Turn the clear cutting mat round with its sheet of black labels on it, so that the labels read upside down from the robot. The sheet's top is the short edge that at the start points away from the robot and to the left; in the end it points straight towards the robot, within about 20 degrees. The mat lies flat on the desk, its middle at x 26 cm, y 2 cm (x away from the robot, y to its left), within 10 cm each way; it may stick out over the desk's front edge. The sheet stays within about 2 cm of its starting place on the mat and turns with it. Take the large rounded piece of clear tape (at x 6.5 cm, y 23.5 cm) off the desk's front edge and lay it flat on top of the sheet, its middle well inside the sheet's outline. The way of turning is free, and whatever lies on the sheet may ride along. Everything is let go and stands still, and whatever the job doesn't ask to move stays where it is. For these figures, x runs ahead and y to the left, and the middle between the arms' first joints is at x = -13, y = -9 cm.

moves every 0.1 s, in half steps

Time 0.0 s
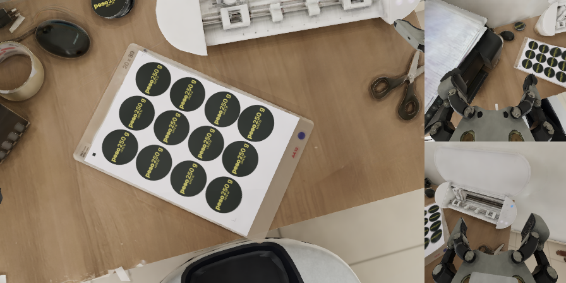C580 R573675333452526584587498550121e602669203 L414670267501556583600502497120e450660151

R474506484492492493488 L521508506496510500486
R450514470485484488488 L542516512490522503486
R447510471487484489492 L544516515493522502490
R448512469485484488486 L543516517493520502484
R441514464484482485487 L547520516490522503485
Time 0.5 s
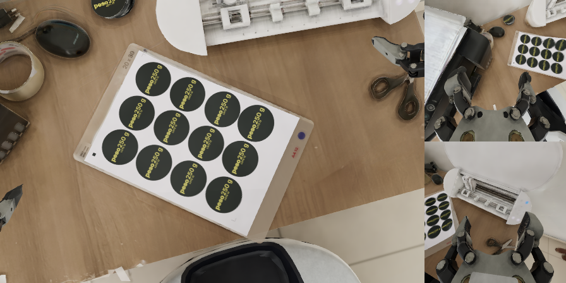C580 R563679326446541574580497560102e604668204 L423674270513561578598503482098e445660153

R449508471487486489491 L542514514492522503490
R449506471487486489486 L544514515491522501484
R440510466484482485487 L550518515490524503485
R447506471487484489492 L542516514492520503490
R446506473487484489486 L542516514491520501484
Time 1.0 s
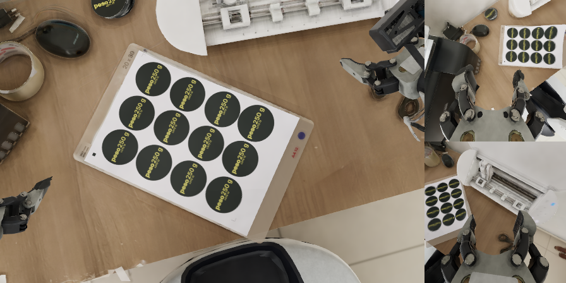C580 R550683318443556560571497571083e606668208 L434678273526567569593502463076e437660158

R442510467484482485487 L547518516491524501485e447488526
R447506471489484489491 L542516514492522503490e447484520
R450506470491484490484 L537518515492520503484
R446514462487484489486 L542520519493522502485
R444512461489484489491 L542518519493522502490
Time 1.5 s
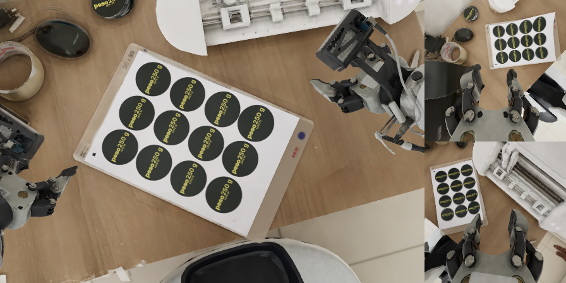C580 R537686309442569544560499580060e606668215 L445682277537572559584501446051e428658166

R451516455494486493485 L538522523495522502488e456486541
R454520448497488497486e513494490 L535526531497522501489e455484545
R455528439496488499491e517494483 L533532532495522502493
R459530439497488497486 L533532536497524501488
R459530439497490497487 L532532540500524500489
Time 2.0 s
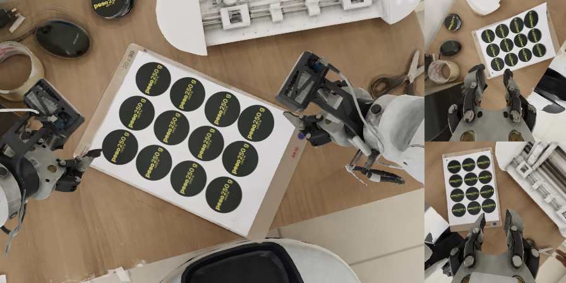C580 R526692297441572536552499586038e606668213 L453689285547574548572500430034e422657178

R458528438498490499491 L531534542500522500493e483492560
R458528436498490499486 L533534543500522500489e480488561
R460530437498490499487 L527536541499522502490
R458528436498490499491 L530534539499522502493
R458528436496490499487 L533532541500522500489e495486569
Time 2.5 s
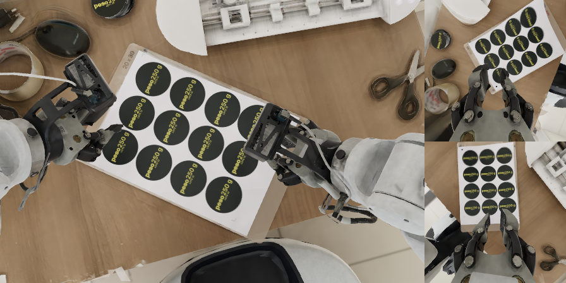C580 R517699282439573531545499589019e606668206 L462698295556573538556500417019e421656193

R458528436496490499488 L533532543498522499489e491480572
R459528439498490499493 L525536540499524502493
R464536439498490499490 L528538543500522500489
R468542438498492499492 L530540544498518499490e486456580
R473542442496494499500 L520540538499516504500
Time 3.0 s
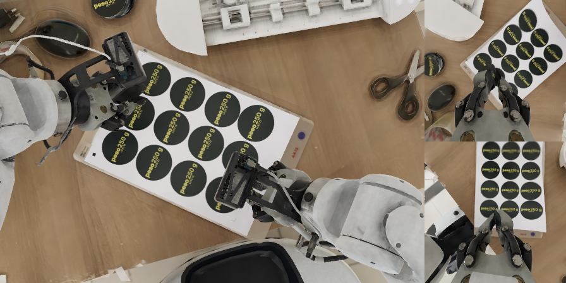C580 R508706268437573526538499593000e605667200 L470707305563573527540500408000e420650211

R481530460 L506528524500510506500
R488526472 L508526518499506502500e500476539
R491528475 L510526519e503478536
R492530471 L504528517
R494524478 L506522513
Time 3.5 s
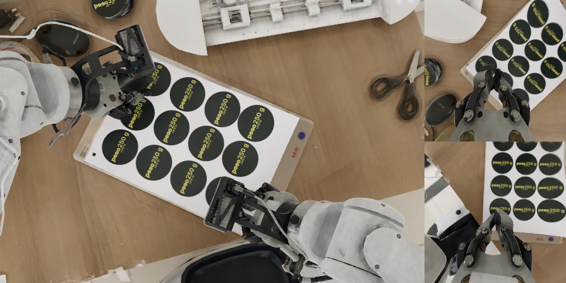C580 R505713262437574525537500593000e604666197 L472713310563574525536500407000e420644220

R496520483 L506516511499502502500
R497516486 L503514510e499478525
R497514486 L503510508e492474525
R496512488 L496512505
R498512489 L496512505
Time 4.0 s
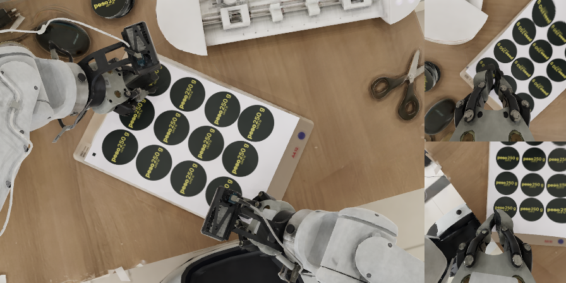C580 R504716259437574525537500593000e605666196 L473716312563574524535500406000e421641224

R498512489 L502510507
R497510490 L504508506e501482520
R498508493 L501504503e496482516
R499504497 L494504500
L494504500
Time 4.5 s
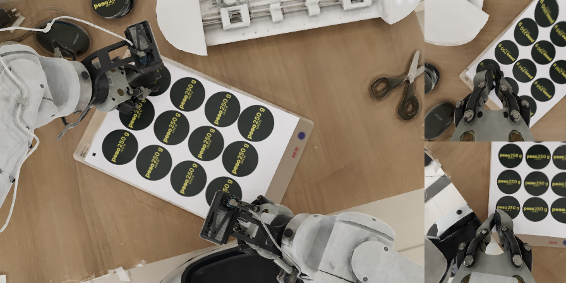C580 R503717258437574525537500593000e604666195 L474717313563574524535500406000e421639227

hold
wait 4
R501504498 L497504501
R501512498 L499512502
R501514498 L500512500
R502512501 L503508497e503494508
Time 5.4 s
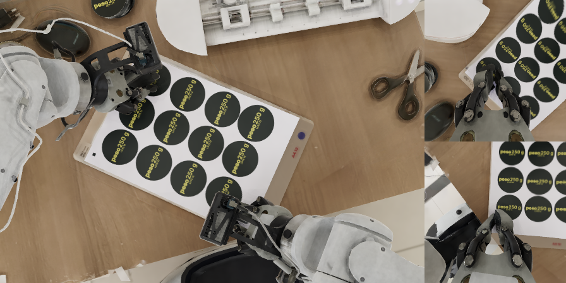C580 R503719257437574525537501593000e604666195 L473719313563574524535500407000e422640227

R502508501 L503506499e502494507
R502508501 L498508499
R502508501 L498510499
R502508501 L499510497
R512508503 L497508490
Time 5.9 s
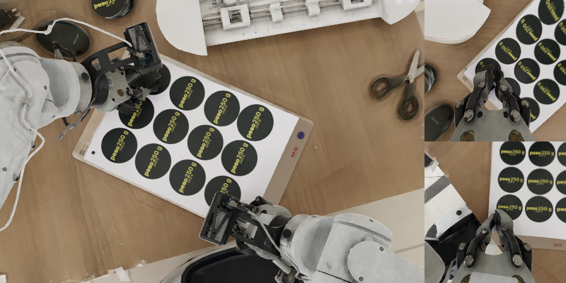C580 R503719258436573525537501593000e605666195 L474719314563573525536501407000e422639227

R522508504501498498500 L497508481
R538508508501494496500 L494508466
R551510513500494496500 L491508456
R555508519500494496500 L493510452498498499500e461490468
R556508522501494496500 L494510450e461488468
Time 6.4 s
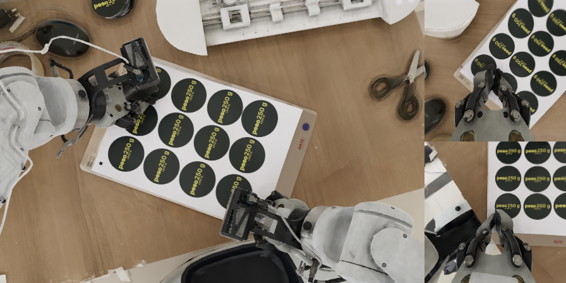C580 R510719259435573521531501595000e611663198 L473719307563573526537501407000e416638222

R555510524501494496500 L496512445497500503500
R554512526500496496500 L498512444
R552512527500496494500 L504512441497498501500
R551512529502494494500 L504512439
R550510530502494494500 L507512438496498500500
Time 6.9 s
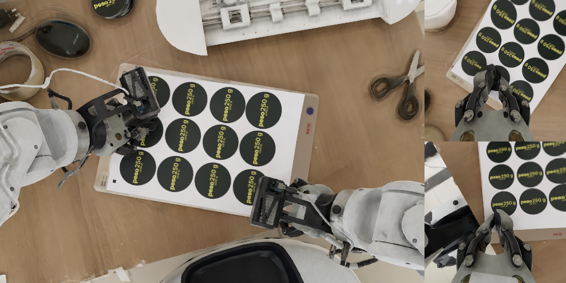C580 R519719264433572516525501597000e618660201 L473719296562573528539502408000e409637213

R549510534502496494500 L509512439
R544508535502496494500 L513510440
R543504534500496496500 L514510441496498500500
R541506533500496496500 L516510442
R538506534501494496500 L518510443
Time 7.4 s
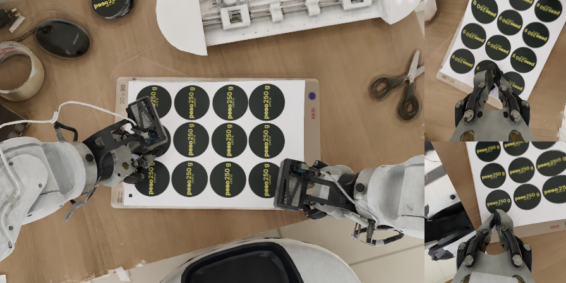C580 R528719270433573513520501598000e622658206 L476719285562573529541501409000e404636205

R532508534501494496500 L518512443497500501500
R531508536501496496500 L521512442497498501500
R526506534501496496500 L520512439
R522502532501496496500 L518510438
R516500530501496496500 L513508439496500500500
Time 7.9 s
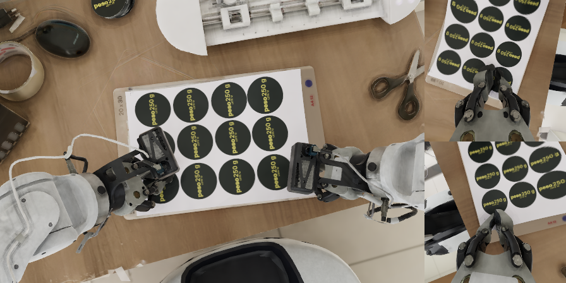C580 R532719276432573509514501599000e624657212 L480719275561573531543502410000e402636198

R512500530501494496500 L513506440
R506502528501494498500e509492542 L514508441496498500500
R501502526503494499500e510490545 L515506444
R499502525503494499500 L518506443496498500500
R495502524501494498500 L518510443
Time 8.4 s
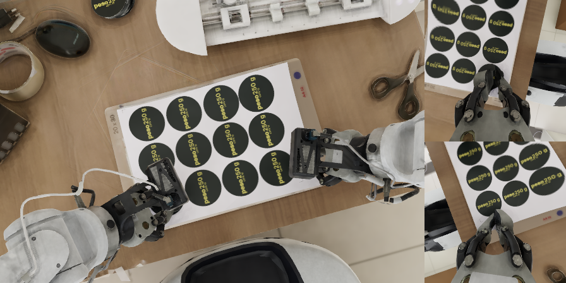C580 R532719281433574506509500600000e624657220 L483719264560573532546501411000e400634192

R493504523501494498500 L520510443
R491502522501494498500e499494540 L520510448496498500500e501506470
R494502515e507488537 L517510457e503508475
R499504514501496498500 L516508463
R497504512 L514508469
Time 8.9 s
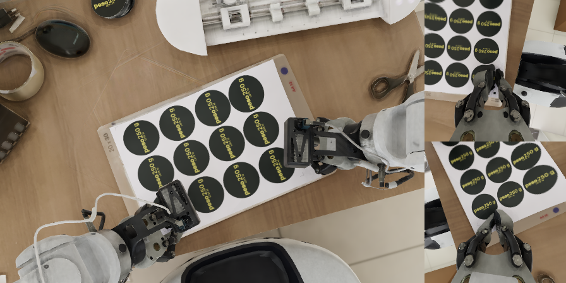C580 R530719285433574503504500600000e624656227 L487719257560573533547501412000e400635187

R499502514500498500500 L516506470
R500502511501496498500e504488527 L515506472
R500502511e508484529 L512506475
R501502509 L511506478498500499500
R500502511500498500500 L512506481
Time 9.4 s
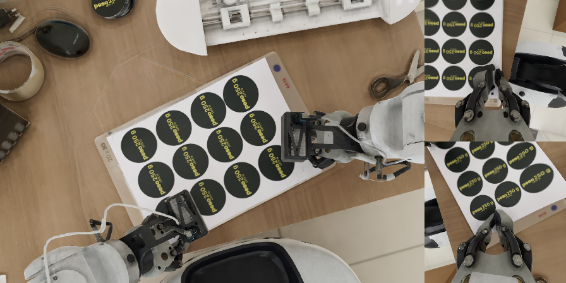C580 R529719287433574501502500600000e624655232 L490719253560573533547501412000e400635186

R500504511 L512506479
R498504510e503490520 L512506481
R500502506e505488519 L508506484
R504504501 L505506487
R504504501 L503506488
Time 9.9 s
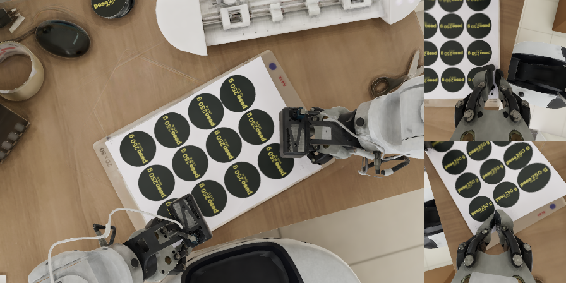C580 R528719289432573501502500600000e624654234 L491719252560573533547501412000e400636186

R504504500 L503506488
R504504500 L503506488
R504504501 L503506488
R504506501 L503506488
R504506501 L503506488
R504504500 L503506488
R504504500 L503508488
R504502501 L503508488
R504502501 L503506488
R504488500 L503494488
R504476500 L503480488
R504480495 L490484520
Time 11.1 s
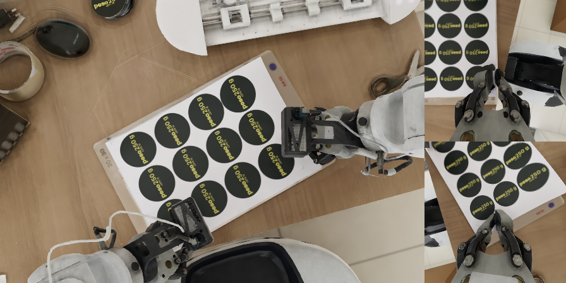C580 R529718288433574501502500600000e625652234 L491718251560574531547500412000e400635186

R504492491 L478494556
R504502489e513486505 L475502559
R504500489e515484506 L477502558
R506498485 L478502562
R503498488 L477502558
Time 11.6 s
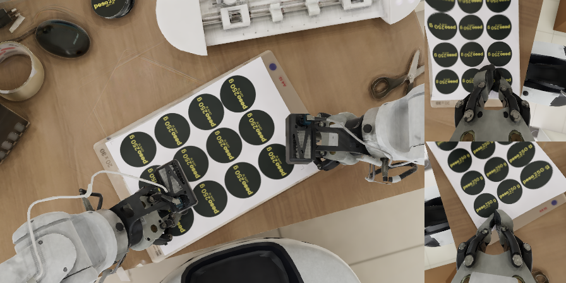C580 R530718286433574501502500600000e628650234 L485718265560574531547500412000e401636192

R503502486 L477502558e512514518
R506500485 L476502561e515518521
R505500487 L478502556
R502506494 L489506528
R498508499 L499510508
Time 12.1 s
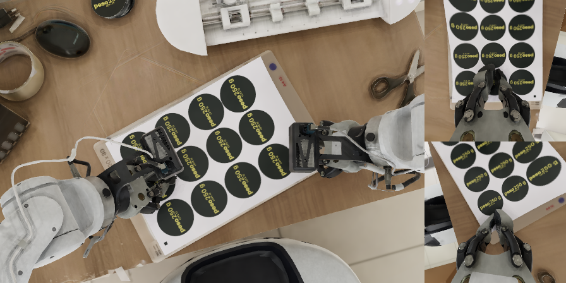C580 R532719283433574501502500600000e629649233 L481719275560574532547500412000e403639196

R498510499 L502508501
R499508497e500498506 L500506500
R500506500498498499500e500496511 L507504483499498502500
R504502501 L512502470
R503500508499496497500 L524504443
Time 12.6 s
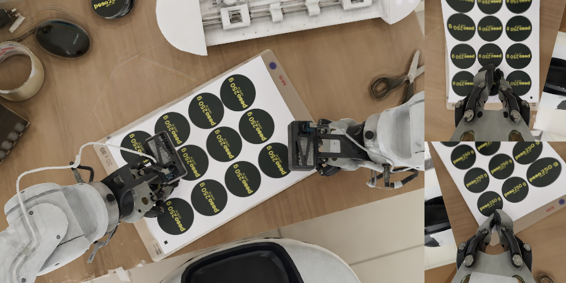C580 R531719284432574500500500600000e629649234 L482719273559573534548501412000e403639194

R502500511501494498500 L531506431498498499500
R502502511 L522506449
R499502513500496500500 L527506446
R499502514 L534506440
R499502513e498492521 L529506447
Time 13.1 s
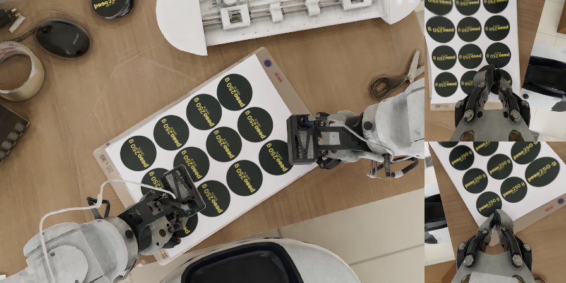C580 R531719286432573498497500600000e627649237 L489719261559573535549502413000e402639188

R499504513501496498500e498490523 L534508451496500500500
R500504517501492498500 L542508448e514520475
R500504515 L538508453e512518479
R497502525501498498500 L547506473494498498500
R491502533501494498500 L557506490
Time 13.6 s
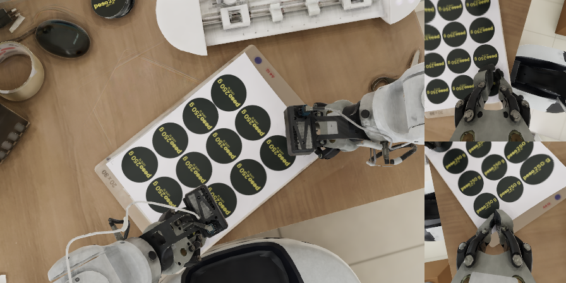C580 R530719291433574495492500600000e625649242 L496719256557574536551503414000e405643186

R483500545500492500500e471500547 L582504487494498498500e544548513
R481500548500492500500e468496554 L599502489495498496500
R474502550501492498500 L569504495
R466502549501492498500 L560508495498498499500
R458504542501494498500 L544510498
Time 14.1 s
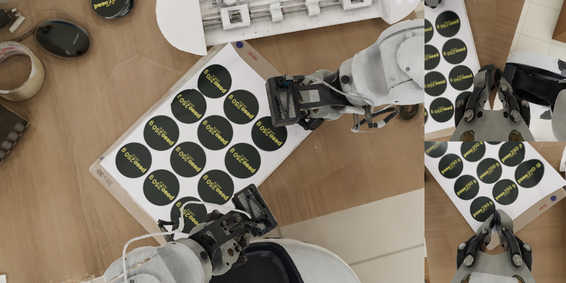C580 R523719301433574489484500599000e615650252 L514720255557574536553501415000e415652190

R454504536501496498500e456492547 L532510500
R449500527500496500500e460486549 L521510502500498500500
R450498523501494498500 L516512502
R446500518 L510512497
R442502512502496501500 L502514494497498503500
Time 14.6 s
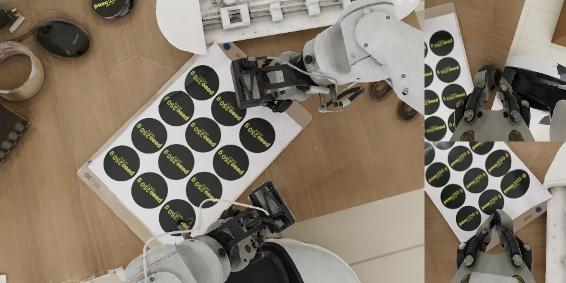C580 R510719307434574487481500598000e604650262 L520720257558572538554501416000e419655191

R441504507e455490534 L498512493
R441504503500496500500e455484534 L497512492
R426510501499496497500e443482542 L495510492497498501500
R422506495501492498500 L493510491
R445504493501494498500 L493508491
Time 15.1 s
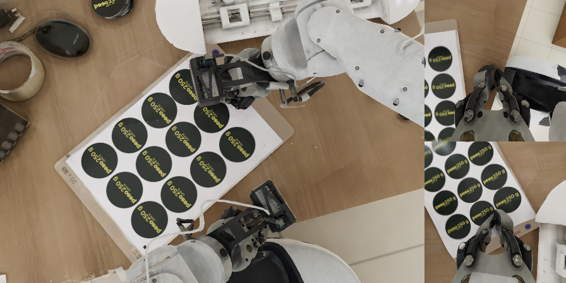C580 R495719308434574485478500598000e592648268 L520720257557572539555501417000e419655191

R445506492 L493508491
R441502486500496500500 L495508492497498503500
R443504482e455488517 L497510492
R443508480499496497500e453486516 L498510493
R447504482501494496500 L500508496
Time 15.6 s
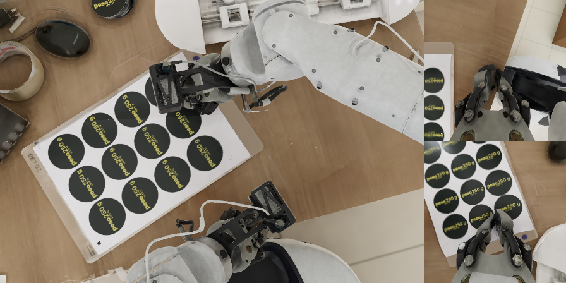C580 R481719305434574484476500597000e581647270 L519720257557573539556501417000e419655191

R448504480 L500508496497498501500
R452504479498496499500 L498508495
R469504486 L498506495
R475502486 L498504495
R478502485e483490506 L498504495
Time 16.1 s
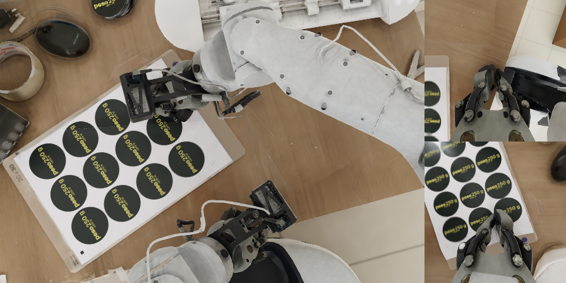C580 R472719302435574482474500597000e573647270 L520720257556573539556501417000e420656191

R474502484500498500500e482488508 L498504495
R482506486 L498504495
R487506490 L497504497
R487506489 L499504497
R489504489501498498500 L499506497e505504491
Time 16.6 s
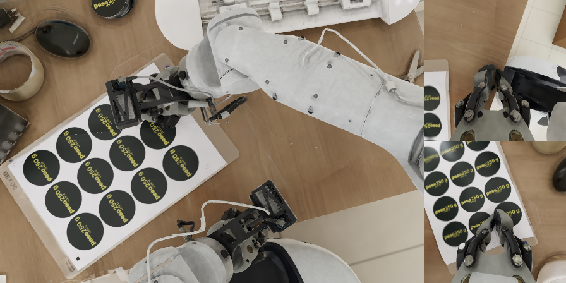C580 R467719300435574482473500596000e570645271 L520720257556573539556501417000e420656191

R491504490 L498506499497498501500e505504491
R490504492 L498504499
R492504493e489488506 L496504499
R496504494e493488508 L496504499
R503504497 L496504499
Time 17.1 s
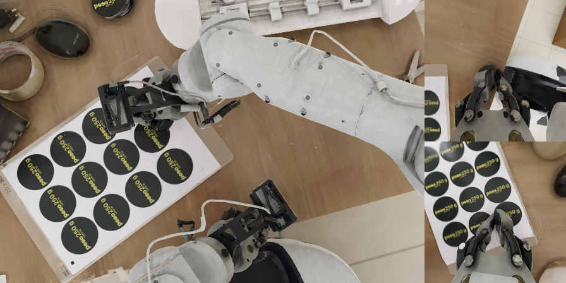C580 R465719298435574482473499596000e568644272 L520720257556573539557500418000e420656190

R503504499 L496504499
R503506499 L496504499
R503506499 L496504499
R504506500 L496504499
R505504498 L498504499
R505504498 L496504499
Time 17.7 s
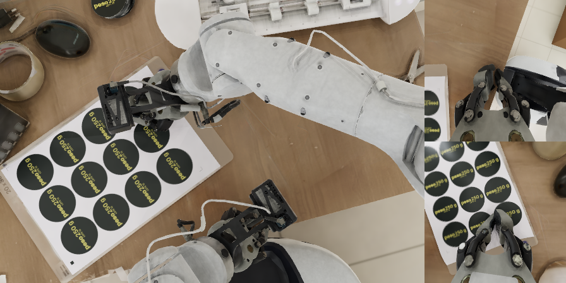C580 R465719298435574482473499596000e568644272 L520720257556573539557500418000e420656190

R505504498 L496504499
R503506499 L496504499
R503506499 L496504499
R504506500 L496504499
R504504500 L496502499
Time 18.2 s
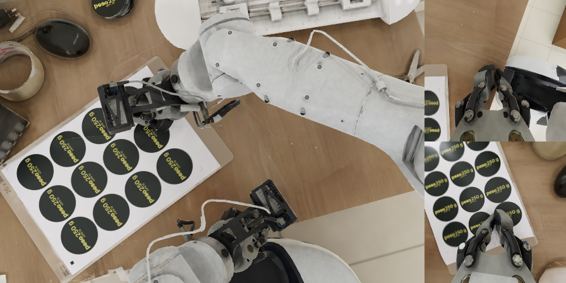C580 R465719298435574482473500596000e567644272 L520720257556573539557500418000e420656190

R503502499 L496502499
R503490499 L496490499
R504476500 L498478499
R495478524 L478478519
R483484549 L458486542
R483494549 L452496546
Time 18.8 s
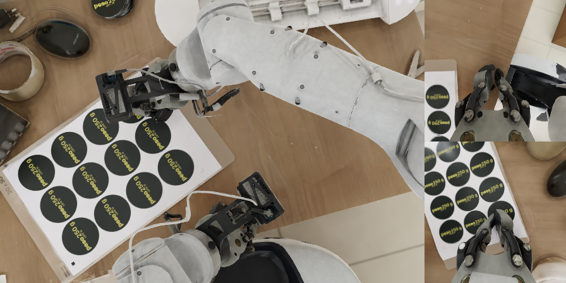C580 R465718302436575481472500596000e565642273 L515719259555574537557499418000e418654190

R484498552 L454496546
R485498556 L451494548
R487498551 L454496546
R490494548506506500500e400466465 L453496544
R495496528506504500500e440480477 L474498528
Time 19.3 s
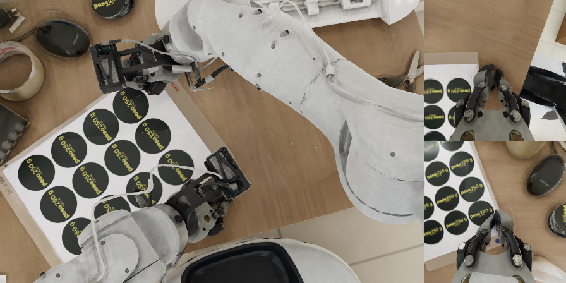C580 R462718314435574484473498596000e545635269 L503720268555575538557499418000e414651192

R497500512e467492485 L486500520e503504497
Re479496488 L504498506e507508494
R496498499e484496492 L506496502
R496500499e490498494 L505498504
R496504499 L505498504
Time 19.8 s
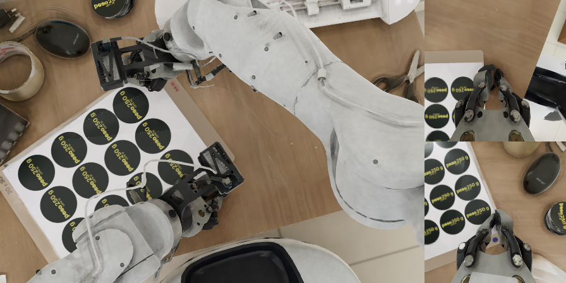C580 R462719315435575485474497596000e542635268 L502720270555574538557500418000e414651192

R494506498 L503498503
R494506498 L504500501
R494506498
R496506499
R496508499 L502500501
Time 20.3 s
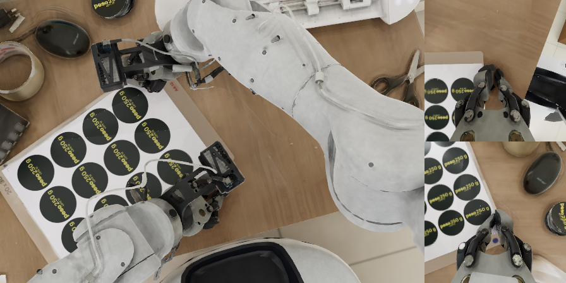C580 R462720315435574486475496597000e542635267 L502720270555574539557500418000e414651192

R499508497
R499508497
R499508497
R499506497
R508480486500500500500 L479468498
R513454477 L458436497
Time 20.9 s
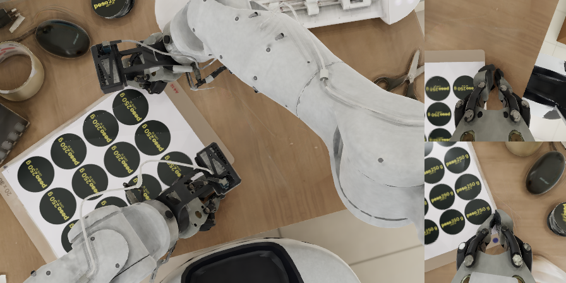C580 R463719314436575485474497596000e547636269 L499718269555575537557499418000e412649191

R519454467501508503500e669534551 L440444500
R524454449500512504500e658534530 L433470502504498500500
R526464444499510504500e620526512 L436490499
R526478446496508505500 L439492496501498498500
R524488449497508503500 L435492496501498498500
